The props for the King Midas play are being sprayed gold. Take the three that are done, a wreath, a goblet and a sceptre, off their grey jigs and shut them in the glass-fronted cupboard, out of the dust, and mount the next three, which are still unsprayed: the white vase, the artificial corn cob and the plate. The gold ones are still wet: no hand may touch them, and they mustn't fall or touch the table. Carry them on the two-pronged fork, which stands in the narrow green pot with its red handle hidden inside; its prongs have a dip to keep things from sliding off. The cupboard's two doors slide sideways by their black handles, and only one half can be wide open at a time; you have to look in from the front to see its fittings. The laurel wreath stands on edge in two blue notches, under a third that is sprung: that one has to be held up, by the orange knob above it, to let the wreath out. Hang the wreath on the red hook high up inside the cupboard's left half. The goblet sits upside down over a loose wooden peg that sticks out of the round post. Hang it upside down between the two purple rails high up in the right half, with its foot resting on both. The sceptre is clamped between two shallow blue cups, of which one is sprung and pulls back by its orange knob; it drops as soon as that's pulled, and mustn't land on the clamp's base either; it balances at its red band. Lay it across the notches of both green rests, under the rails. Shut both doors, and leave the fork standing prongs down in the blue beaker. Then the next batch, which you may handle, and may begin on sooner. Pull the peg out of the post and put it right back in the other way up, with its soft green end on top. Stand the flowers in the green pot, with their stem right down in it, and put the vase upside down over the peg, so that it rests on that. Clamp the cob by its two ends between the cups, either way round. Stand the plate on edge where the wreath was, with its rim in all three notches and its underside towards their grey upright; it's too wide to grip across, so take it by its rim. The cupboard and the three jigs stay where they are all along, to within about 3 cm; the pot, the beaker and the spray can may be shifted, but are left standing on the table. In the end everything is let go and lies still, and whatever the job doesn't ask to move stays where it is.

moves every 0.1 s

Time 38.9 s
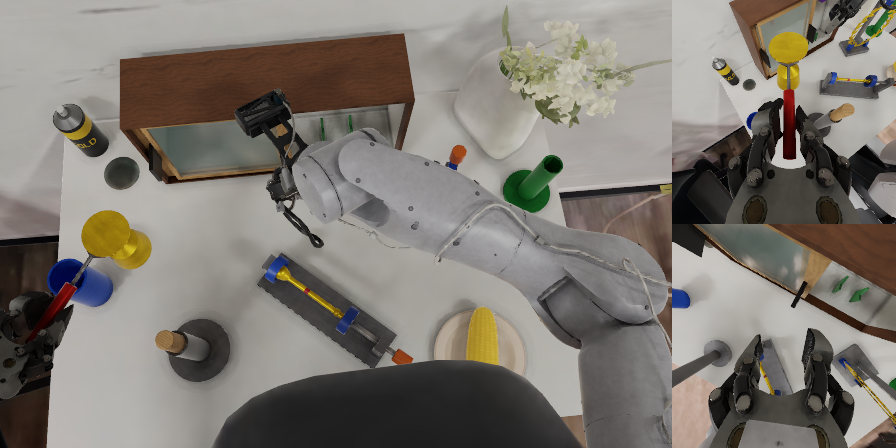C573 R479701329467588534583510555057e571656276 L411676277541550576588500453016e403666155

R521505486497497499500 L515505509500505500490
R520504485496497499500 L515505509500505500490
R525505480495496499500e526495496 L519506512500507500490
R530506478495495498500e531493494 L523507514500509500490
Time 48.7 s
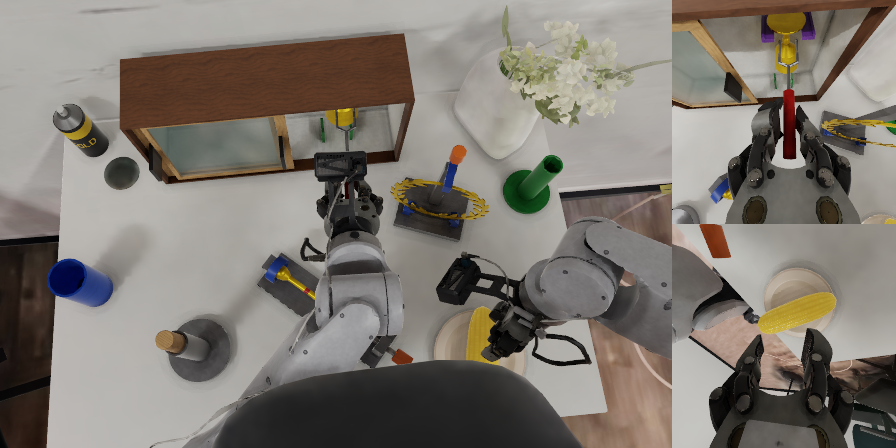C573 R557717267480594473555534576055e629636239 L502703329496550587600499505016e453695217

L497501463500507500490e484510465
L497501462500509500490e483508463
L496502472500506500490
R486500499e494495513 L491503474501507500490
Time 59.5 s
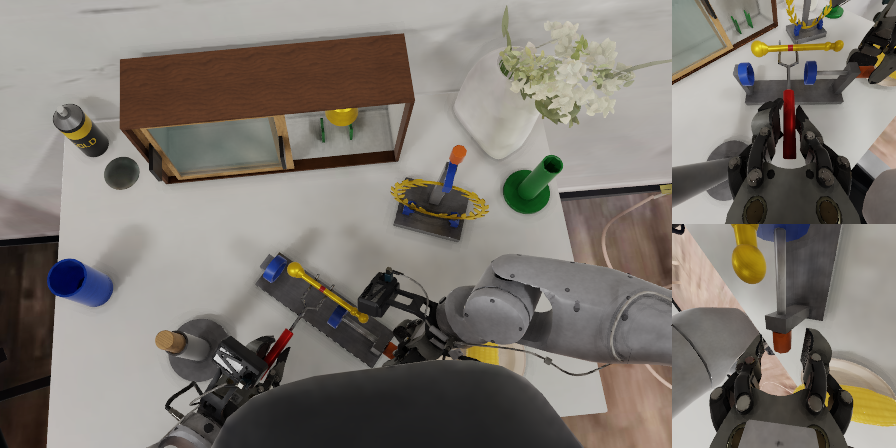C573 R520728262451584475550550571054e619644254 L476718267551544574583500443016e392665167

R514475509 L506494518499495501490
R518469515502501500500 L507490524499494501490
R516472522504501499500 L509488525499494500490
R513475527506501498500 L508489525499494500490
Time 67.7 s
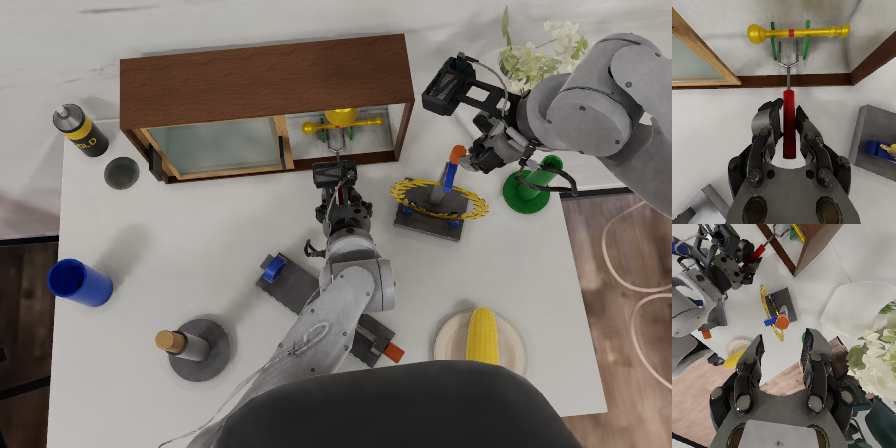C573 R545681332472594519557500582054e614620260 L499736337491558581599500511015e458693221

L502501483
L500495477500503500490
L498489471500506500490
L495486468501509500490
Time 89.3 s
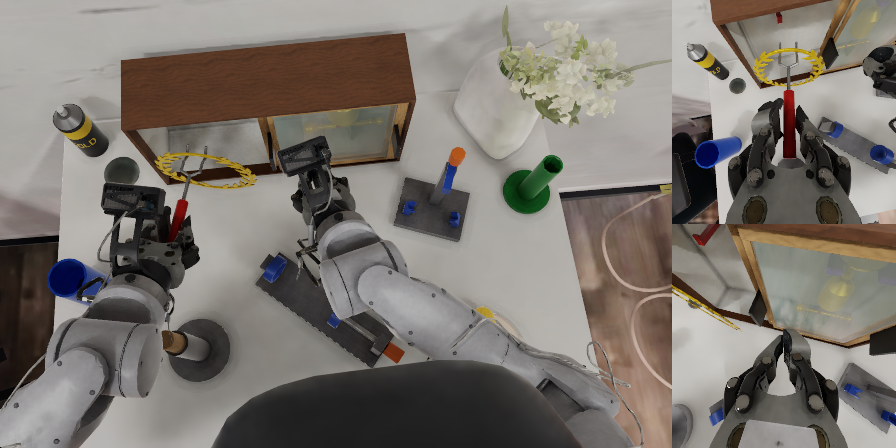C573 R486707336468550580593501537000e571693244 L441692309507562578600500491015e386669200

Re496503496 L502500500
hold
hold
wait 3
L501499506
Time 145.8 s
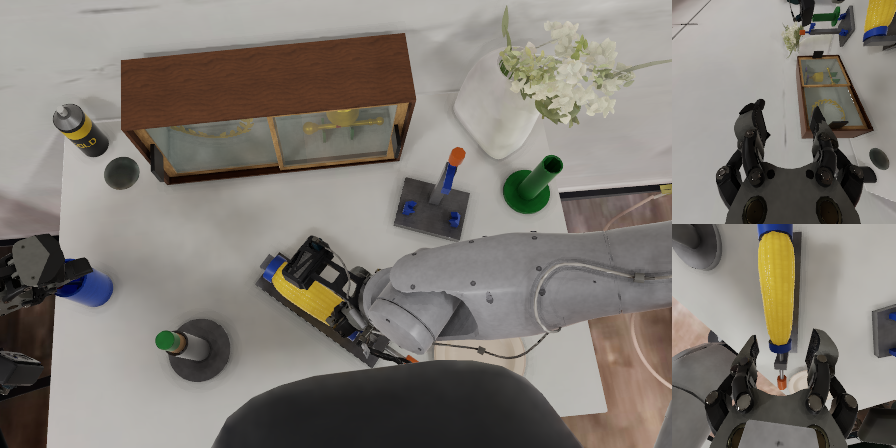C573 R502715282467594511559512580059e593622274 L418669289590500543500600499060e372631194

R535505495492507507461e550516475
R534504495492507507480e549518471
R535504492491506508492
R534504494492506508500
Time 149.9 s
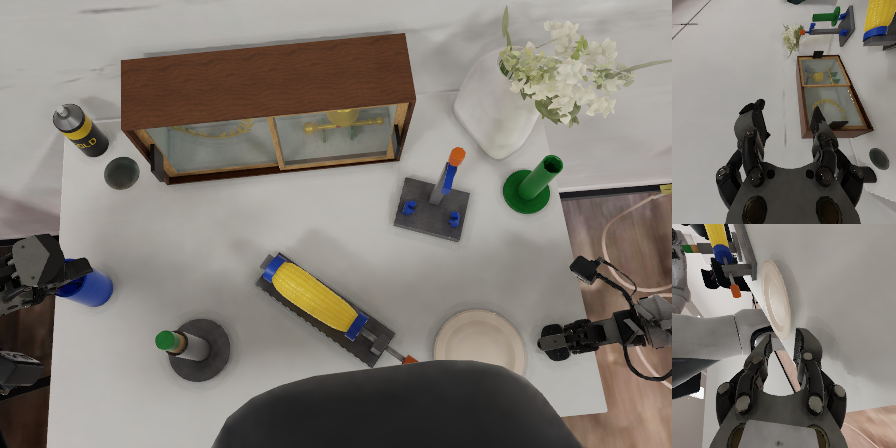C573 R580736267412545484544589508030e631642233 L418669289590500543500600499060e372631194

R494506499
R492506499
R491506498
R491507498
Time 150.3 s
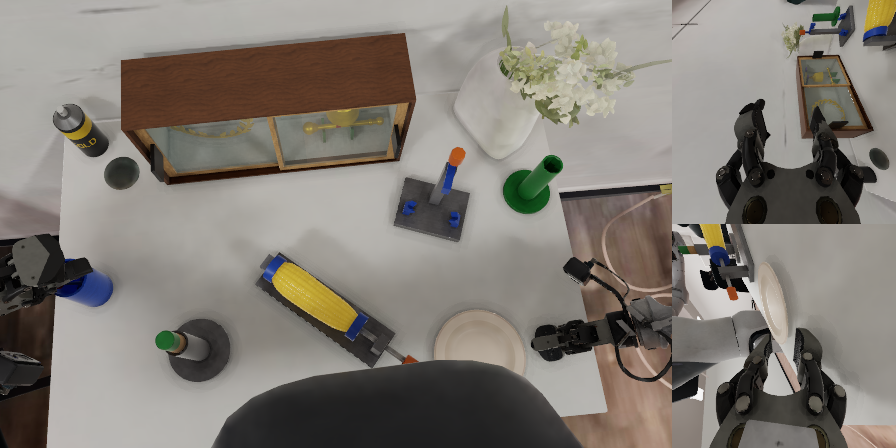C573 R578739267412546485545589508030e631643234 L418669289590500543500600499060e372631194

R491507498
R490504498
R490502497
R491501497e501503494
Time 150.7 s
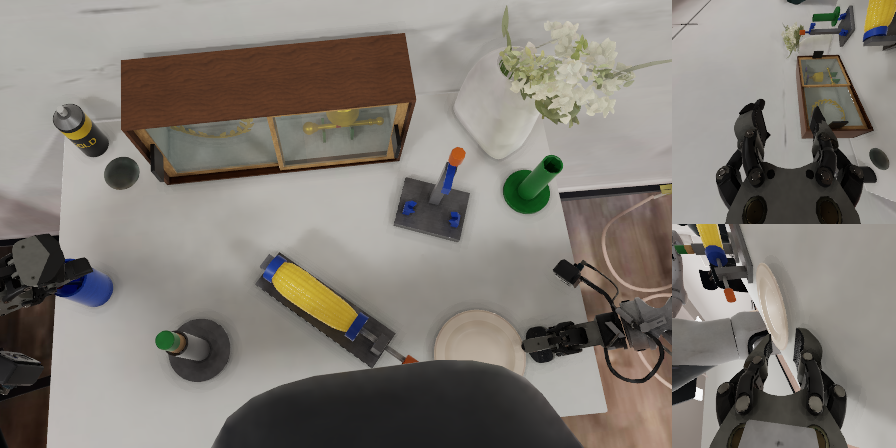C573 R575740267412545485545589508030e630644235 L418669289590500543500600499060e372631194

R495500498e501504494
R496500498
R495500498
R493500499
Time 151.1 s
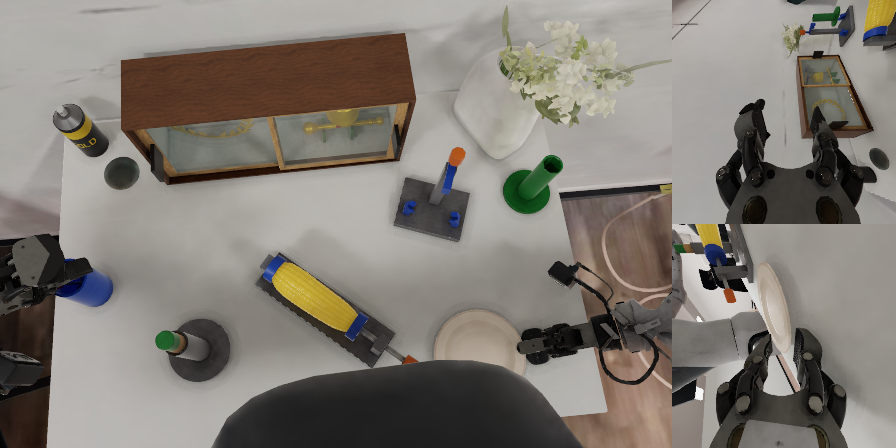C573 R573740266412545484545589508030e631645233 L418669289590500543500600499060e372631194

R494500499
R496500500
R498500500
hold
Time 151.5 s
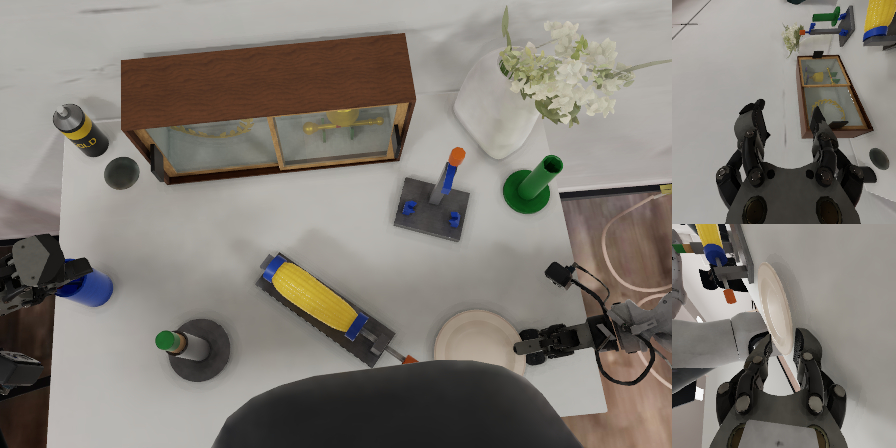C573 R572740266412545484545589508030e631645233 L418669289590500543500600499060e372631194

hold
hold
R499500501500500500470
R499500500500500500470
R499500500500500500481
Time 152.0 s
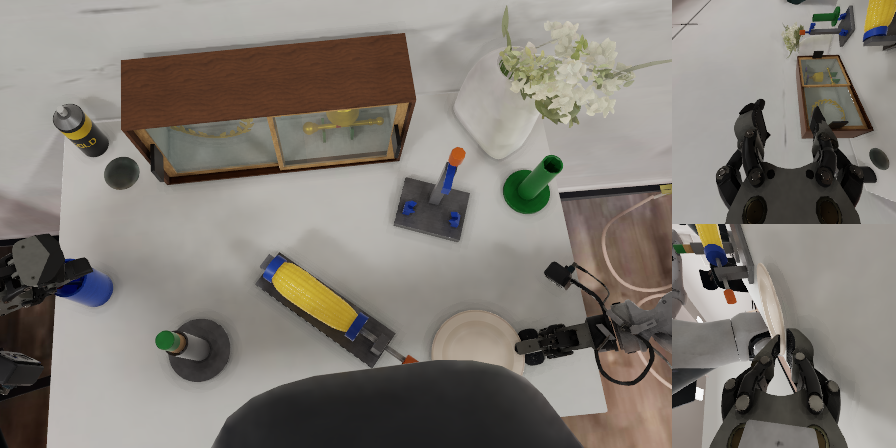C573 R571740266412545484544589508007e631645233 L418669289590500543500600499060e372631194

R500500500500500500493
R500500500500500500493
R500500500500500500493
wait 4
R500488500
R500476500
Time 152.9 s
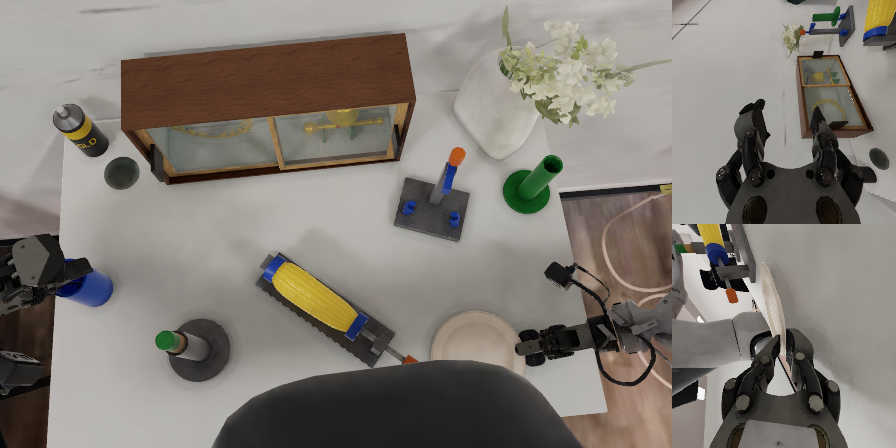C573 R571738265412545484545589507006e631644231 L418669289590500543500600499060e372631194

R501468502
R501467503501500500495
R500467503
R499468503
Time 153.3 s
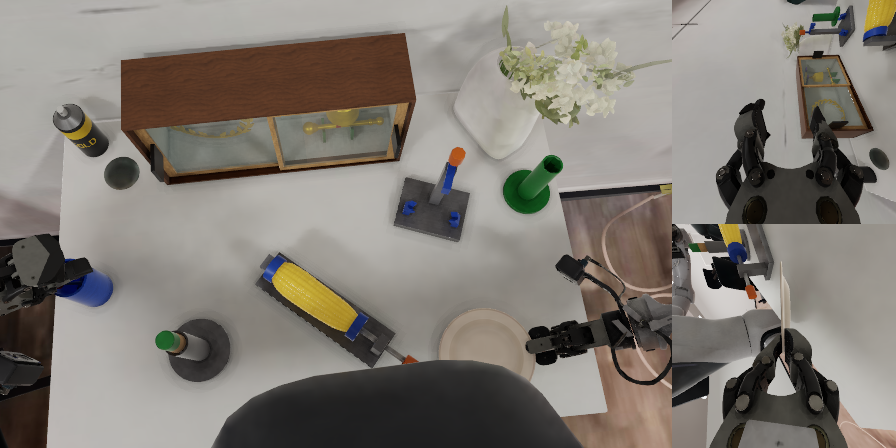C573 R571727265413546483545589507003e634639224 L418669289590500543500600499060e372631194

R497471508505500500500
R495475514508499500500
R491480522513497500498
R488485527516496500498
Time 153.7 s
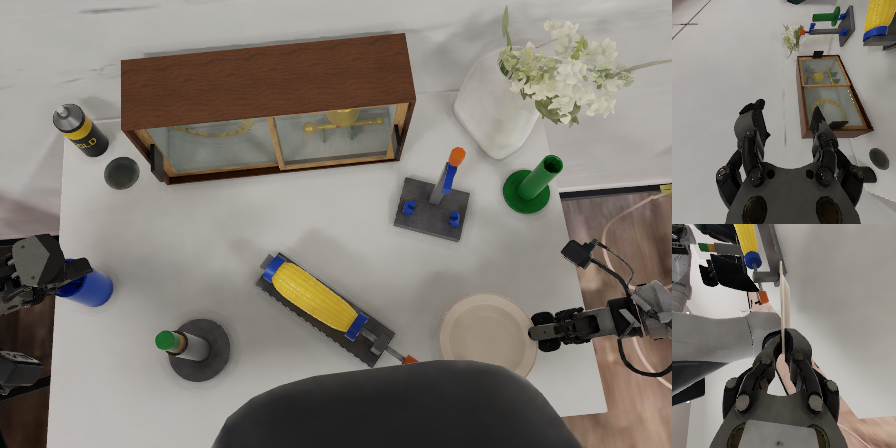C573 R569717272413548487546587520003e635636220 L418669289590500543500600499060e372631194

R485487531518495501498
R483489532518494500498
R483491532519494500498
R484491531519495500498
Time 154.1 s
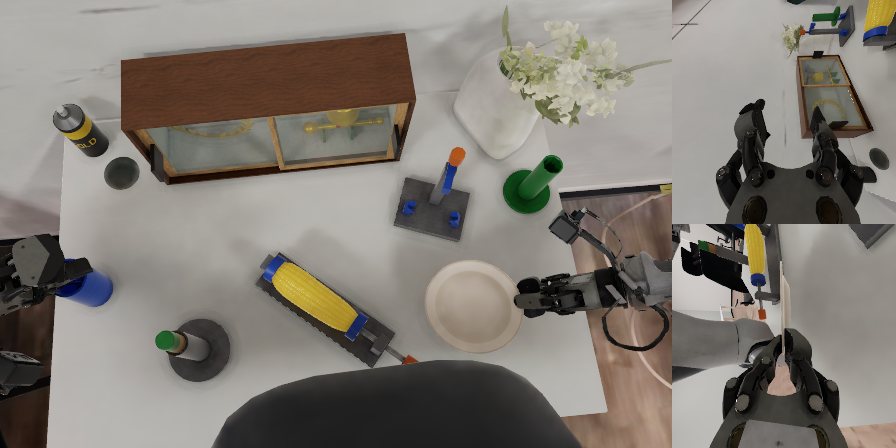C573 R564714284414551494544578544003e634637224 L418669289590500543500600499060e372631194

R485494529518495500498
R485495529518495500498
R485497527518494500498
R486498526519494500498
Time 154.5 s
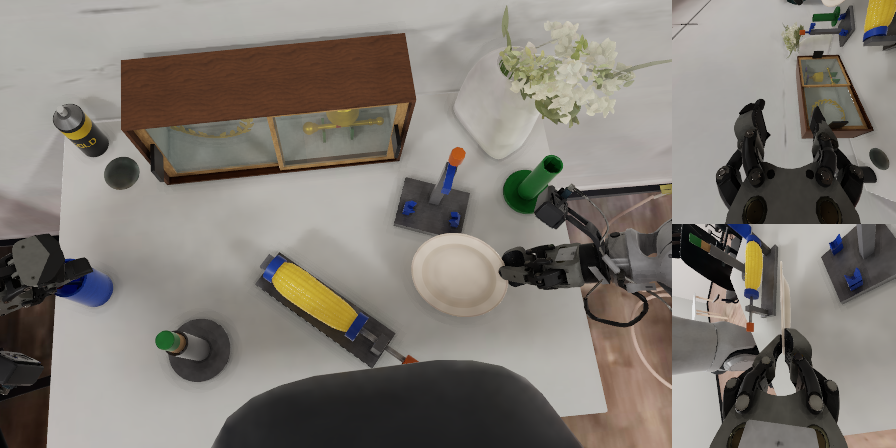C573 R559713294415553501541565564003e633638229 L418669289590500543500600499060e372631194

R487500525518495500498e496511510
R487501524518495500498e495513510
R487502521516495501498
R489502516513496500498
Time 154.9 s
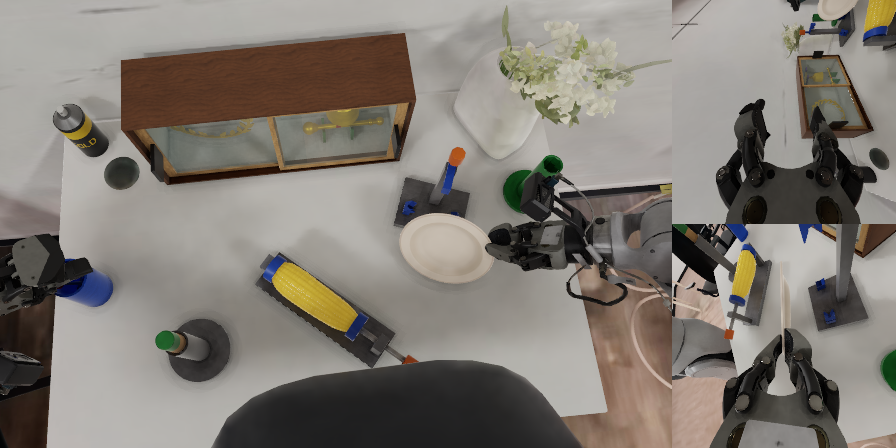C573 R554714305415552509536544582003e631642233 L418669289590500543500600499060e372631194

R491501514510497500498
R494500508506498501498
R495500507505498501498
R495500507505498500498
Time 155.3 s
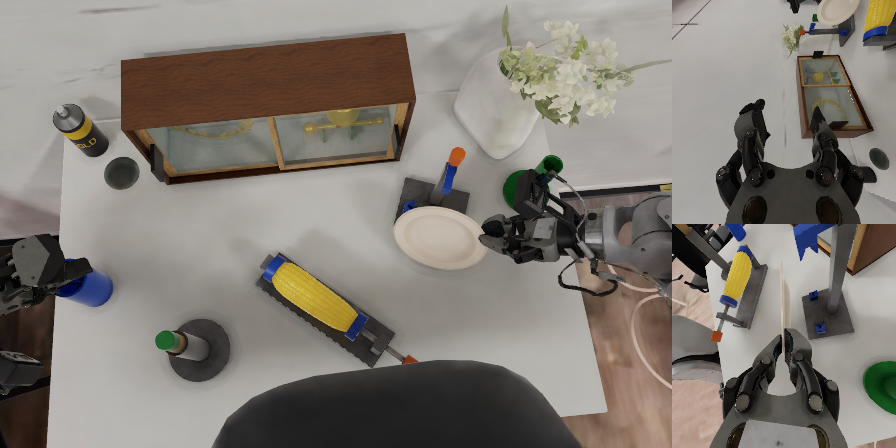C573 R552714309415551512533536587003e630643236 L418669289590500543500600499060e372631194

R495499508505498500498
R495499507505499500498
R496500506504499501498
R496500505504499501498
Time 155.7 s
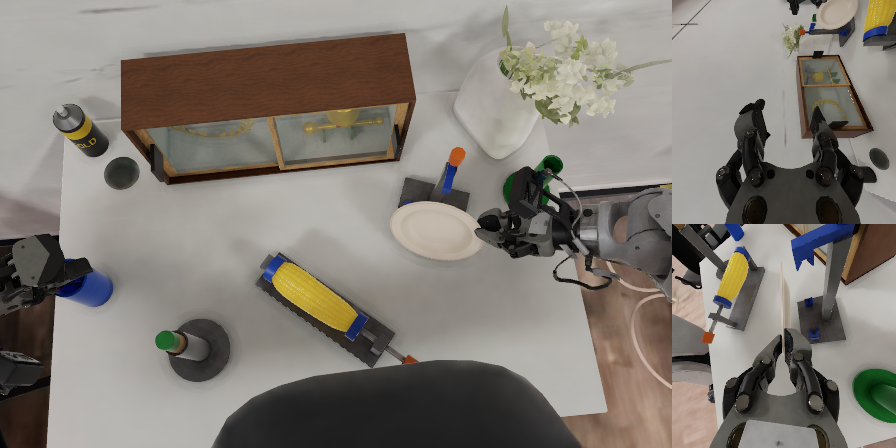C573 R551714311415551514532530590003e629644237 L418669289590500543500600499060e372631194

R496500505504499500498
R496499505504499500498
R497499503
R498499501
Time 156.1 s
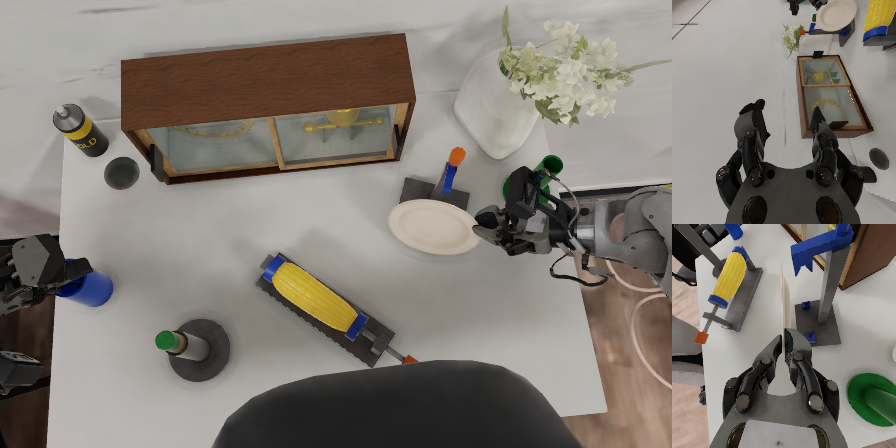C573 R550715313415550515531526591003e629645238 L418669289590500543500600499060e372631194

hold
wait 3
R498501504500498500498
R498502507500497499498
R498503509500497498498
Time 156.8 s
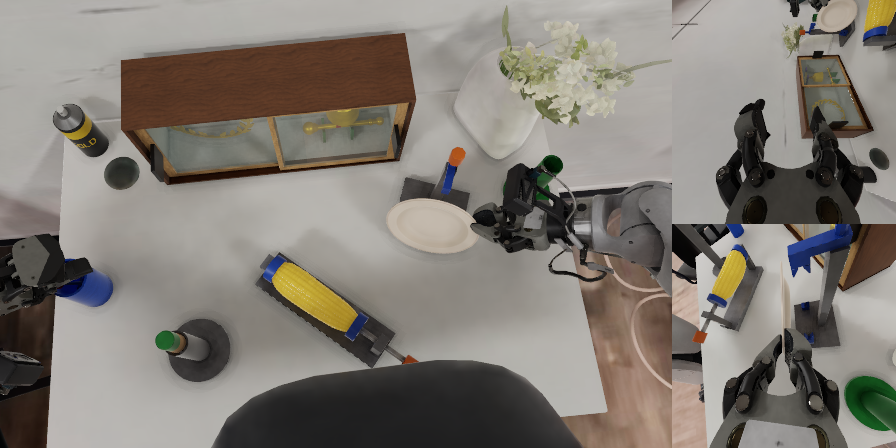C573 R550715314415550513529526592003e628645239 L418669289590500543500600499060e372631194

R498503509500497498498
R499502510
R501500510
R502499510
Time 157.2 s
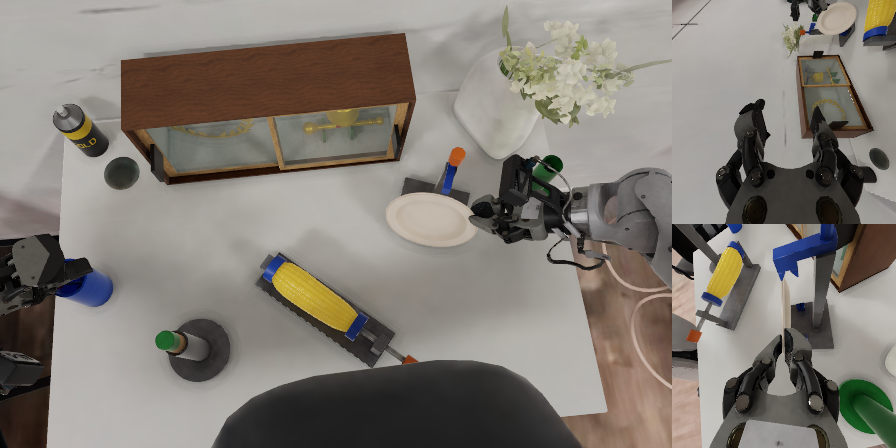C573 R550716317415552511527526593003e626647243 L418669289590500543500600499060e372631194

R503499510
R502493507
R501487504502500499498
R500483503503500499498
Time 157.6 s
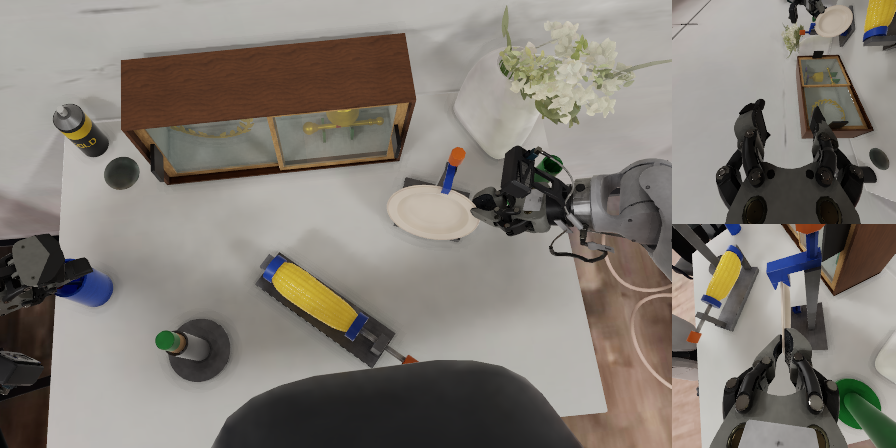C573 R550714320415552511527525593003e625646244 L418669289590500543500600499060e372631194

R501483503503500499498
R502484503505500499498
R501482504507500499498
R501482504508500499498
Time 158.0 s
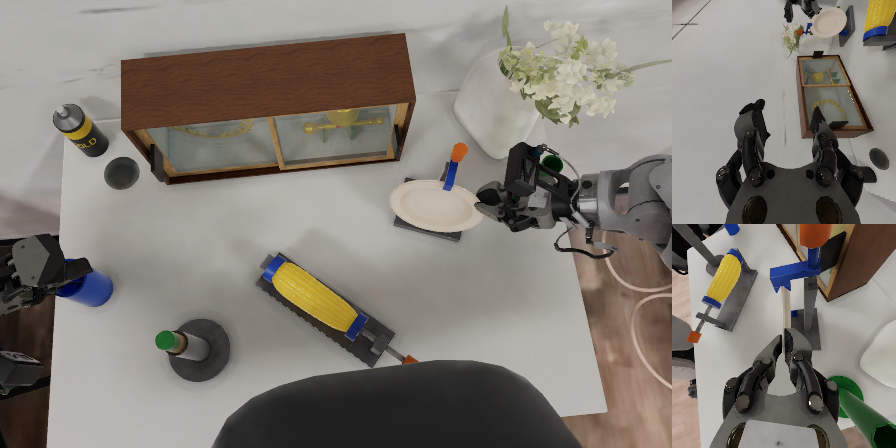C573 R551708321417554515528517595003e627644241 L418669289590500543500600499060e372631194

R501481504508500499498
R501487504508501499498
R501493505509501498498
R502497504510500498498
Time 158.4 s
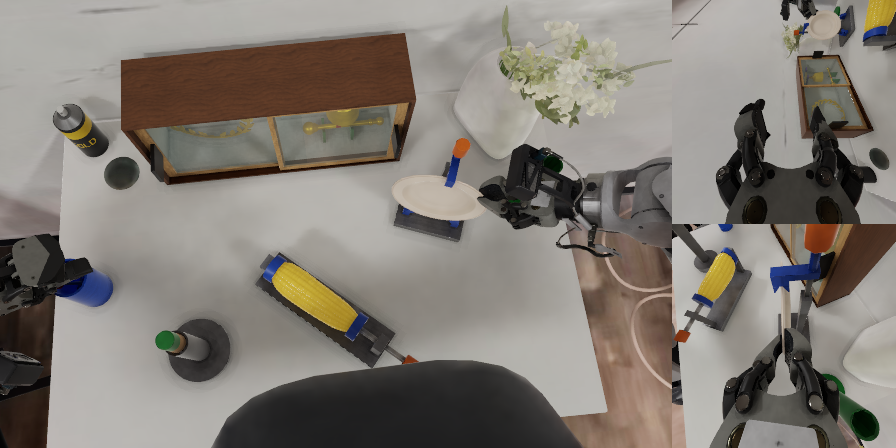C573 R551705322419554521528505596003e629643239 L418669289590500543500600499060e372631194

R501497504510500499498
R501502503505500500498
R500507501
R500508501
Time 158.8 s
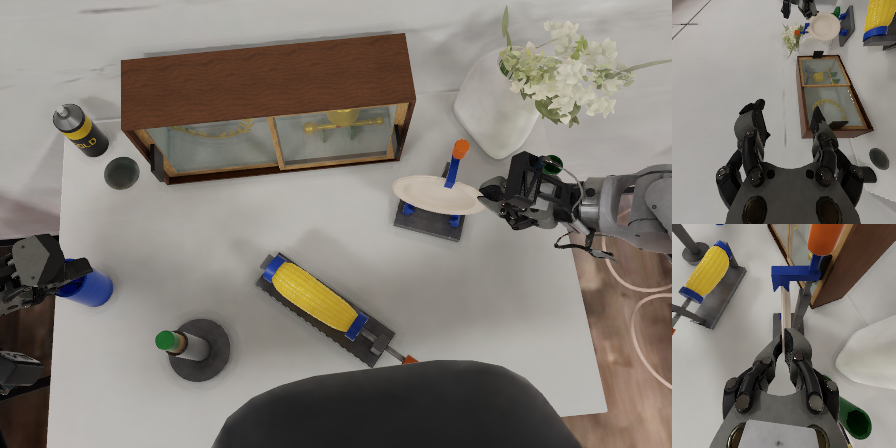C573 R551706323419553524528498596003e629643238 L418669289590500543500600499060e372631194

R500508501
R500507501
R500504501
R500503501
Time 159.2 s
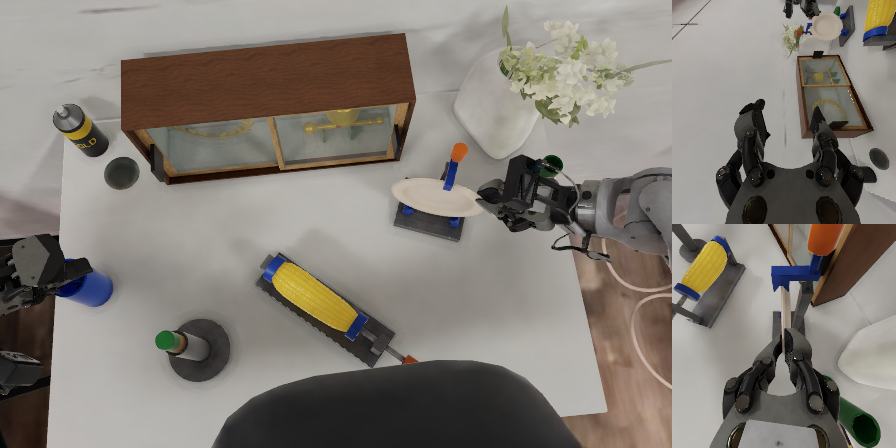C573 R551709323419553524528498596003e629644239 L418669289590500543500600499060e372631194

R500504501
R500505501
R500505501
R501504501
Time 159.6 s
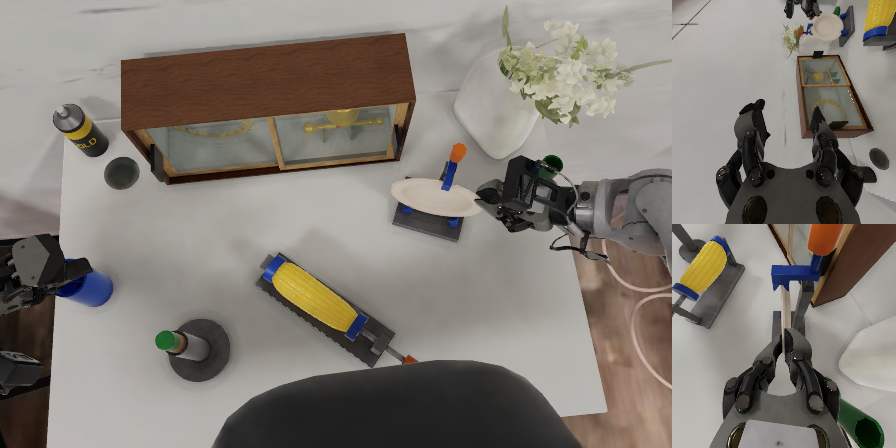C573 R551710323418552525528498596003e628644239 L418669289590500543500600499060e372631194

R501504500
R501504500
R501504500
R501504500
R501504500
R501504500
R501504500
R501504500
R501504500
R501504500
R501504500
R501504500
R501504500500501499528
R501504500500501499528
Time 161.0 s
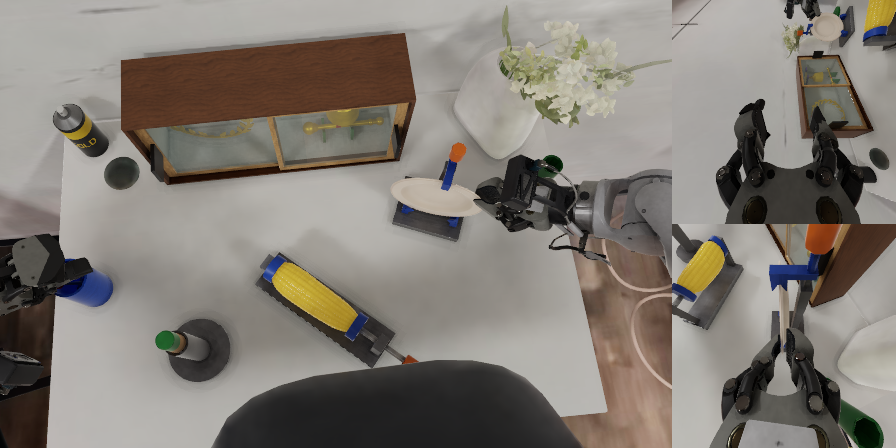C573 R551710324419552526529498596016e628645239 L418669289590500543500600499060e372631194

R501503498500500499521
R501503498500500499505
R502502499
R502502499
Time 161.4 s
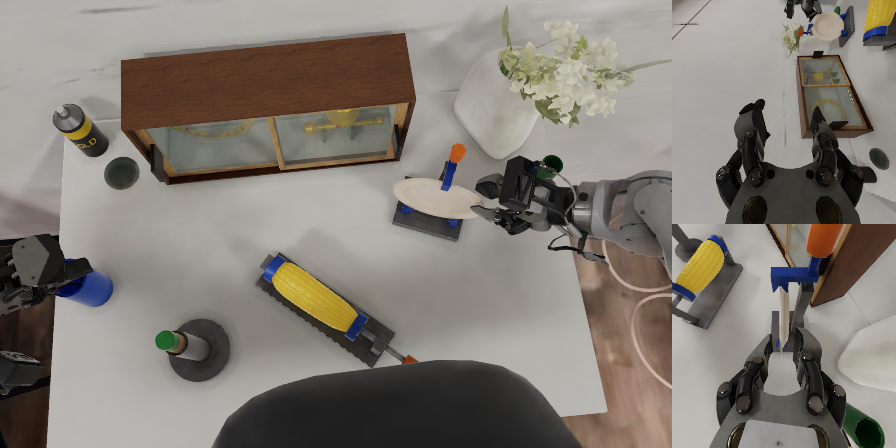C573 R551710323419552526529497596029e628644239 L418669289590500543500600499060e372631194

R502502499
R513494495
R524486492499499500500
R531487494500503501500
R531491497502507501500
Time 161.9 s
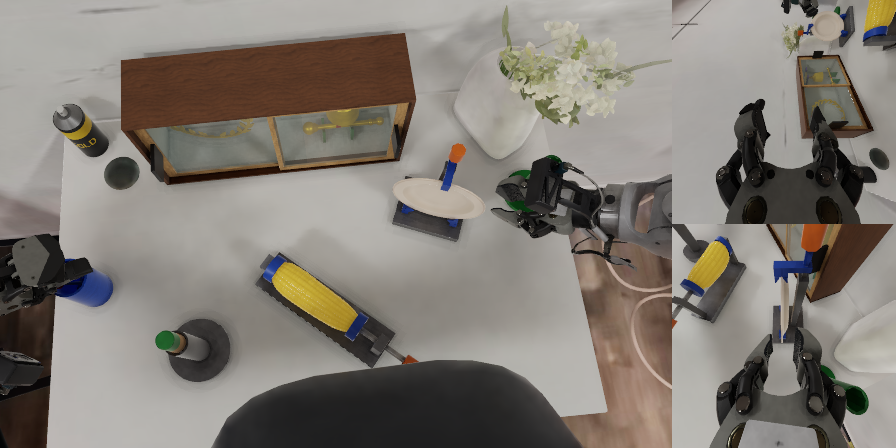C573 R558706321419552526529498596029e631642235 L418669289590500543500600499060e372631194

R529502496502512502540
R528509496502516504540
R527515494501517505529
R527516494501517504510
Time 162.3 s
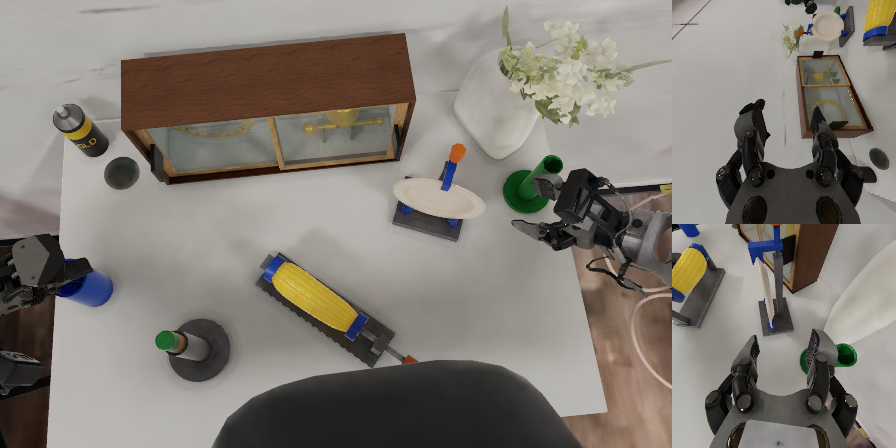C573 R569707321423546544548496588068e634639226 L418669289590500543500600499060e372631194

R527516496501516504500
R527516498501516505500
R527516506501516504500
R524515511500514503500
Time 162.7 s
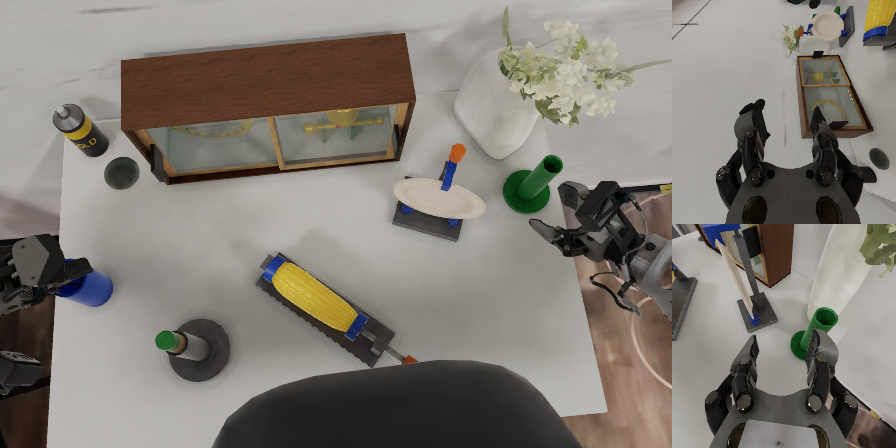C573 R579712323433540563568497574069e635638222 L418669289590500543500600499060e372631194

R518511511500510503500
R512510510501507502500
R510509510501506502500
R508507508500505502500
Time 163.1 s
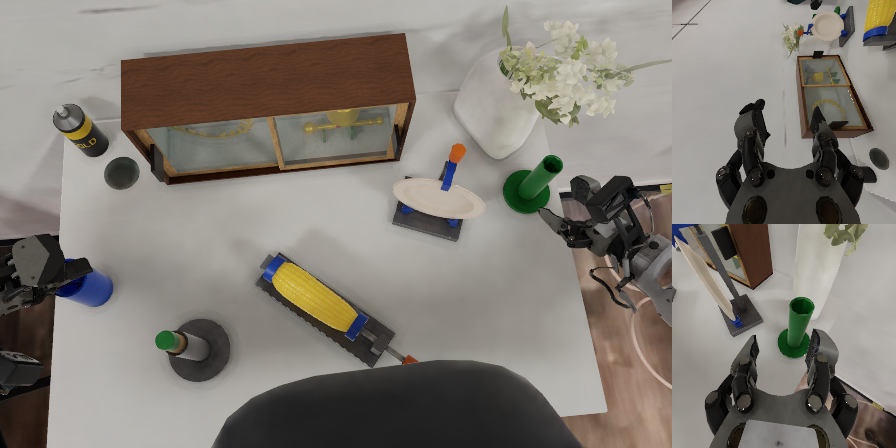C573 R586716328440536571576499565069e634639224 L418669289590500543500600499060e372631194

R506506507500504501500
R505505506500503501500
R504504504500503501500
R504504503
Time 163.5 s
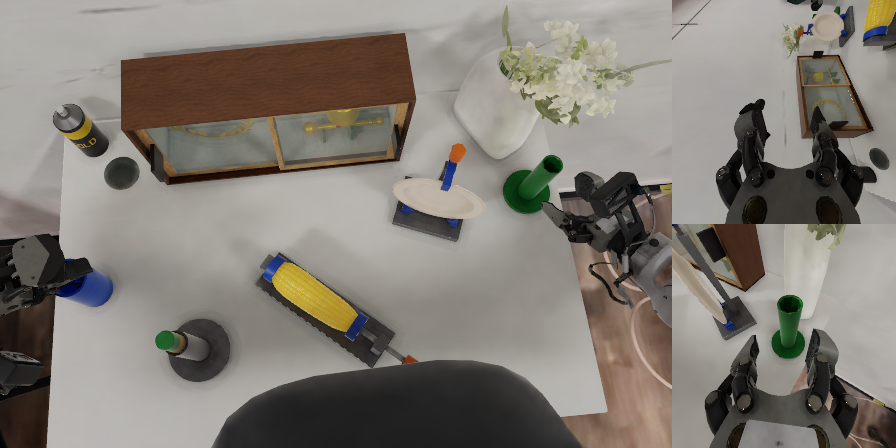C573 R588717330443535575580500560069e634641225 L418669289590500543500600499060e372631194

R503504503500502500500
R503503504500502501500
R503503503500502501500
R502503502
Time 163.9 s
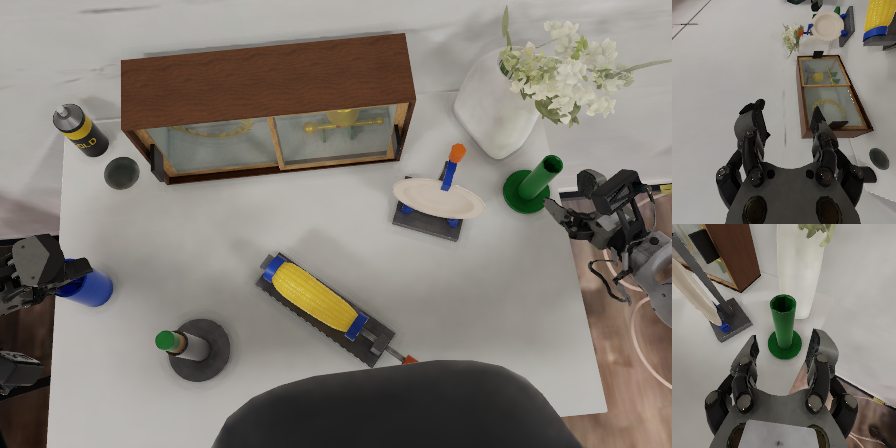C573 R589718332445534576581500558069e633641226 L418669289590500543500600499060e372631194

R501503500
R500502500
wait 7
R495504508
R491507514
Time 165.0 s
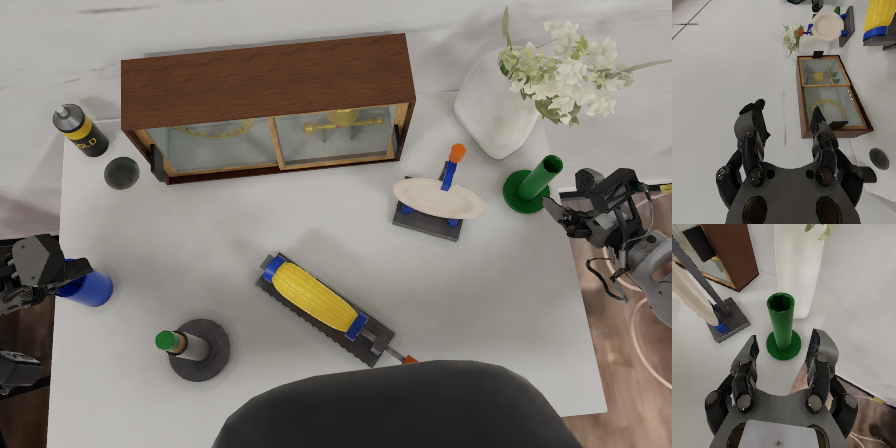C573 R589719333445535576581501558069e633642227 L418669289590500543500600499060e372631194

R488507516500501500500
R492503510
R493501508
R495502509
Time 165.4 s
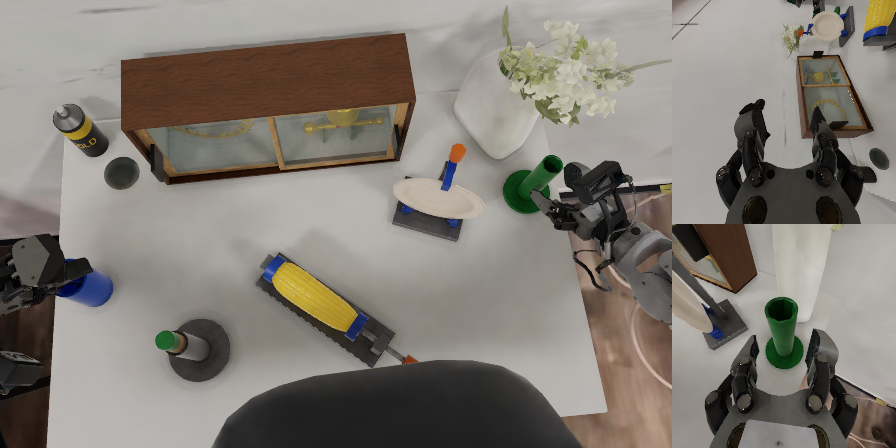C573 R586722337446535577582501557069e631645231 L418669289590500543500600499060e372631194

R494501510
R495500509
R496500507
R497500506
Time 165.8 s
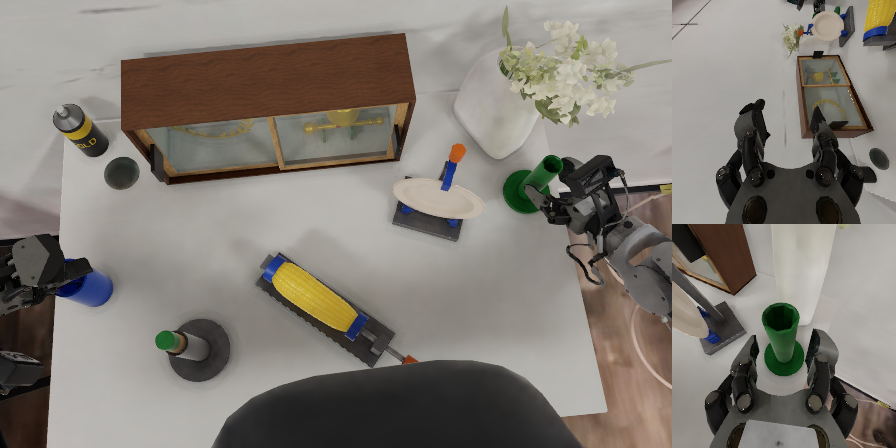C573 R584723340446535577582501557069e630647233 L418669289590500543500600499060e372631194

R497500506
R497500506
R497500506
R498499504501500500460
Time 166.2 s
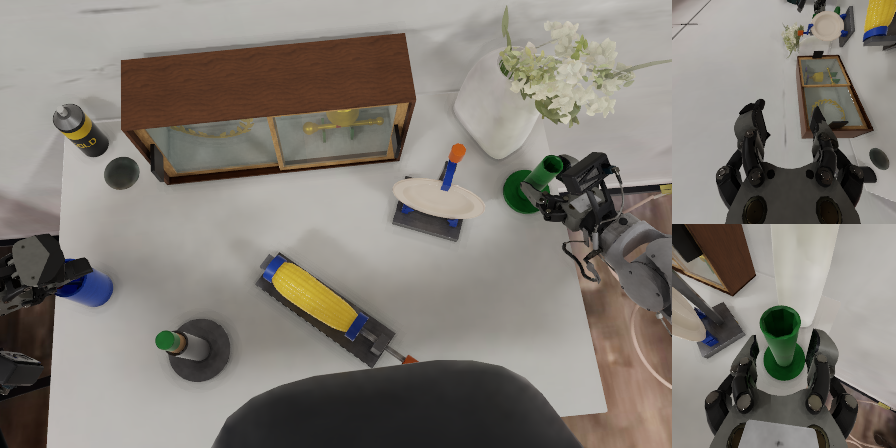C573 R583724341446535577582501557064e629648234 L418669289590500543500600499060e372631194

R499498503501500500460
R500497502501500500460
R500498501501500500461
R500498501500500500463
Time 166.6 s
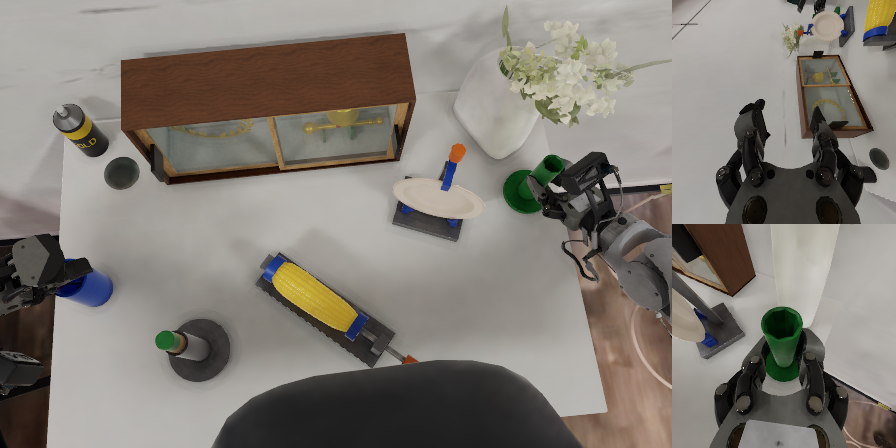C573 R583724341446535577582500557037e629648235 L418669289590500543500600499060e372631194

R500498502500500500463
R500498501500500500463
R500498501
R500498501
R500498501
R500498501
R500498501
R500498501
R500498501
R500498501
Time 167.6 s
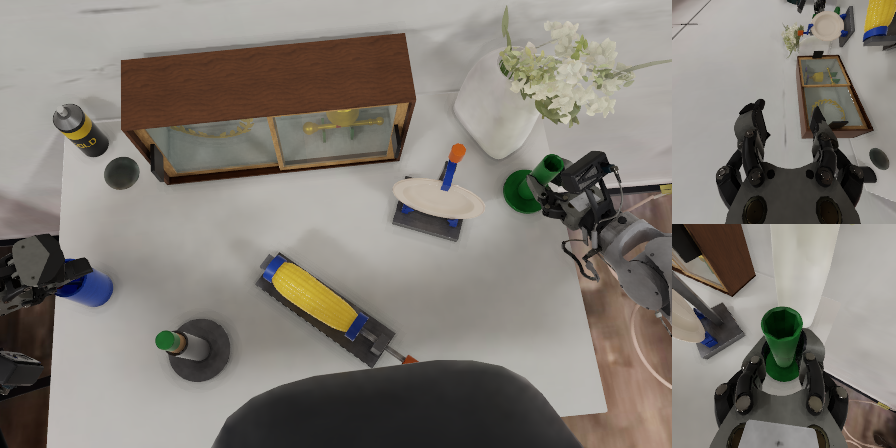C573 R583724342446535577582501557037e629648235 L418669289590500543500600499060e372631194

R500498501
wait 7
R497495493
R494490485
R490491475
R487495468
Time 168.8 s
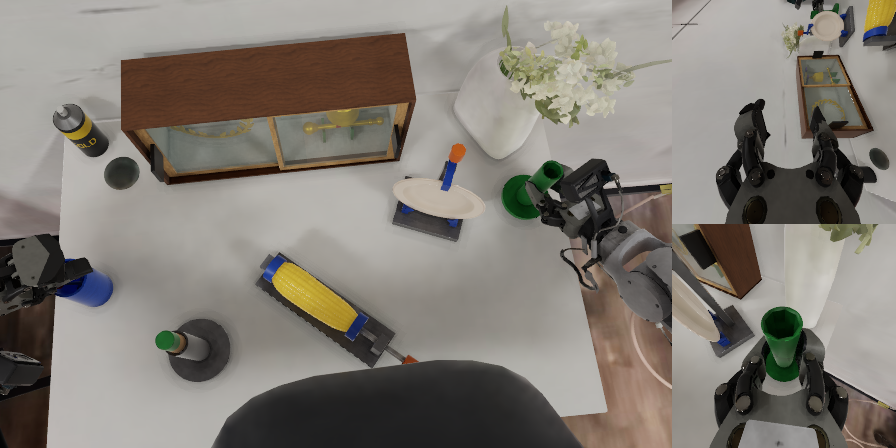C573 R581720337446534577582500557037e631645231 L418669289590500543500600499060e372631194

R490500473
R490502472
R489500469
R487502467
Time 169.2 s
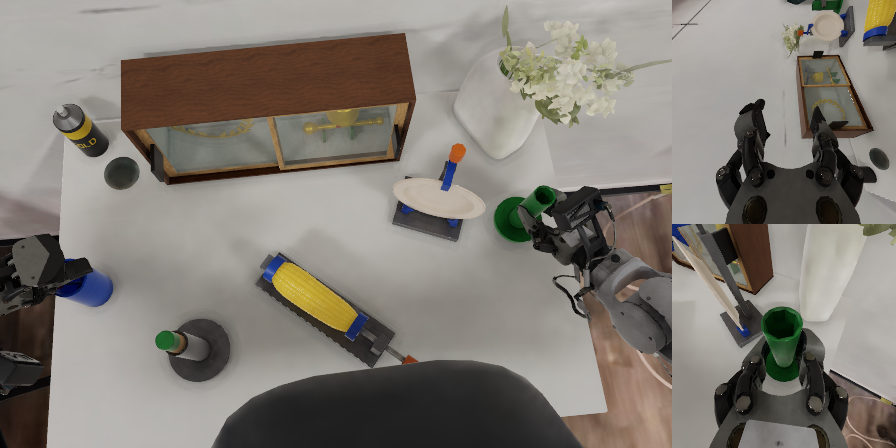C573 R575719325446534577582500557037e634641224 L418669289590500543500600499060e372631194

R488502467
R488501466
R487502467
R485502468
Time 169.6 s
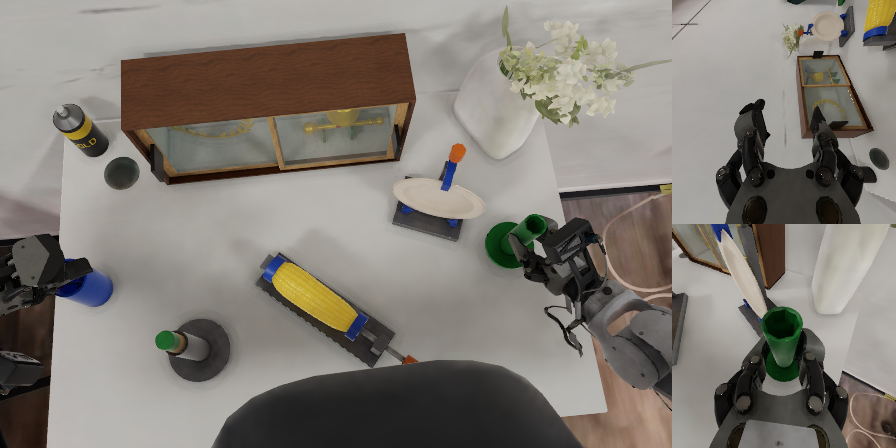C573 R571718314446534577582500557037e635638220 L418669289590500543500600499060e372631194

R483502467
R485502472
R481502475
R475502476
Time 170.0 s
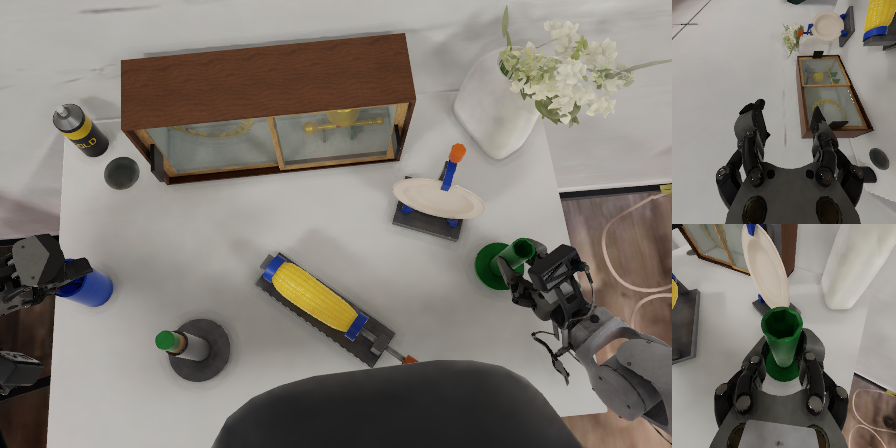C573 R564718304447534578583499556037e635637218 L418669289590500543500600499060e372631194

R478502482
R475503488
R469503491
R472503490
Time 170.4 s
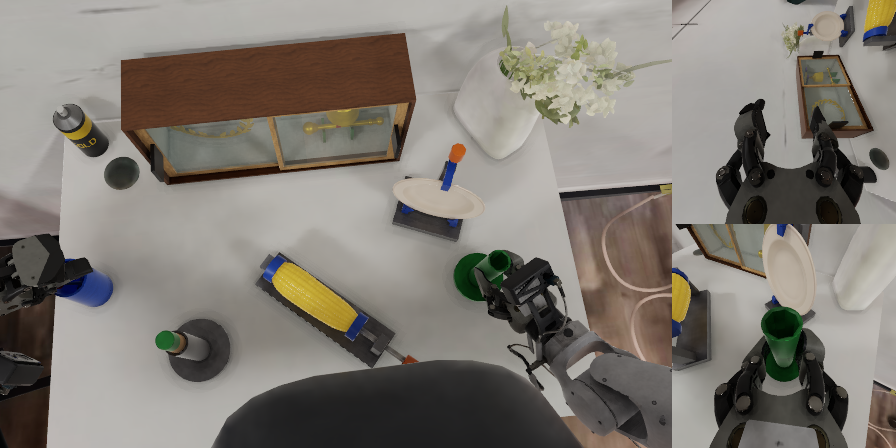C573 R554718300447534578583500557037e635640221 L418669289590500543500600499060e372631194

R471503496
R469505502
R465502501
R466500502e492523512
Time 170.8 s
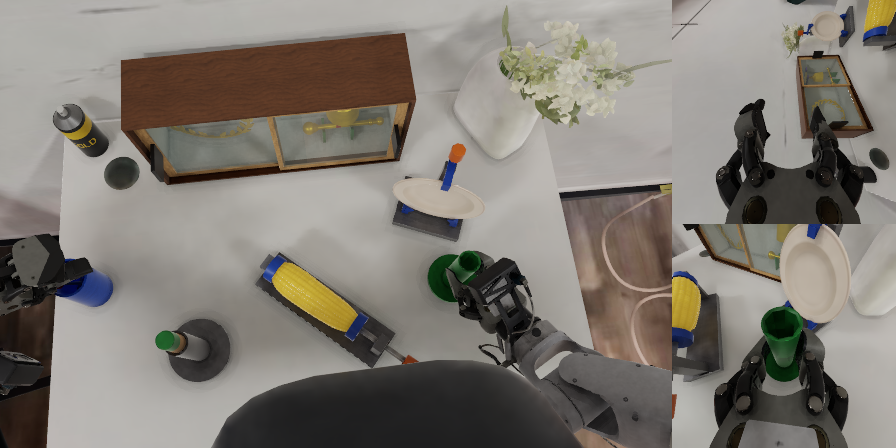C573 R544719300447535577582500557037e632646226 L418669289590500543500600499060e372631194

R469501504e491524510
R470502503
R476503501
R481503502
